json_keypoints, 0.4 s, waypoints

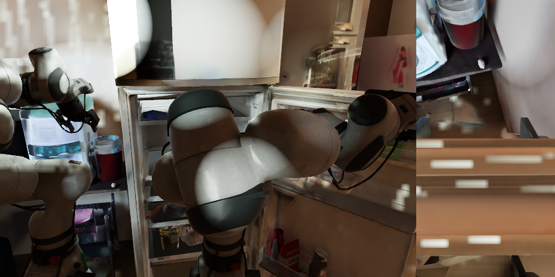R 151 -752 577, 70 -62 -36, -66 -75 -1, 74. L 352 303 518, 50 -1 -87, 0 -100 2, 89. Camera -643 -238 812, 95 4 -30, 5 -100 0
{"right": {"points": [66.5, -678.1, 619.5, 181.8, -717.0, 577.3, 119.6, -787.3, 576.4]}, "left": {"points": [292.2, 304.8, 621.7, 352.0, 249.0, 518.4, 351.5, 357.8, 516.7]}}

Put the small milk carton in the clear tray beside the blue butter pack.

{"right": {"points": [28.0, -649.0, 601.2, 138.6, -702.6, 606.5, 105.1, -744.8, 604.6]}, "left": {"points": [292.2, 304.8, 621.7, 352.0, 248.9, 518.4, 351.5, 357.8, 516.7]}}
